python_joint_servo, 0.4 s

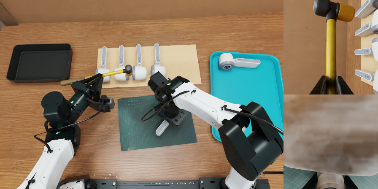R joints 37 111 71 -56 -3 77, 250 -55 29, -12 -2 -99, -65 -75 10, 21. L joints 7 72 22 36 37 90, 356 191 194, 85 -50 -18, -23 -4 -97, 13. Camera 65 39 801, 35 2 -94, -1 -100 -2
right.servo_j([0.647, 1.937, 1.240, -0.982, -0.049, 1.341])
right.gripper.move(0.021)
left.servo_j([0.118, 1.261, 0.392, 0.629, 0.640, 1.569])
left.gripper.move(0.013)

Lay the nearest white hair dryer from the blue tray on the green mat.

right.servo_j([0.646, 1.931, 1.232, -0.978, -0.052, 1.332])
right.gripper.move(0.082)
left.gripper.move(0.000)
